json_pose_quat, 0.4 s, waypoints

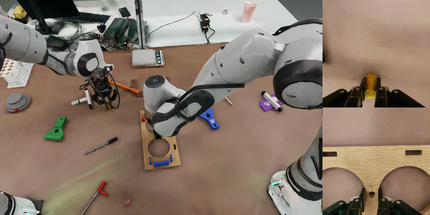R 297 -26 16, 1 -2 -100, -100 -3 -1, 23. L 491 207 20, -26 -9 -96, 32 -95 0, 20. Camera -202 3 857, 62 -6 -79, -10 -99 0
{"right": {"position": [0.297, -0.026, 0.016], "rotation": [0.003, 0.717, -0.697, 0.008], "gripper": 0.023}, "left": {"position": [0.491, 0.207, 0.020], "rotation": [0.024, 0.977, 0.162, -0.139], "gripper": 0.020}}

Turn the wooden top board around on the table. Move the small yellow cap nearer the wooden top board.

{"right": {"position": [0.298, -0.017, 0.013], "rotation": [0.004, 0.718, -0.696, 0.001], "gripper": 0.000}, "left": {"position": [0.490, 0.211, 0.020], "rotation": [0.021, 0.978, 0.160, -0.135], "gripper": 0.001}}
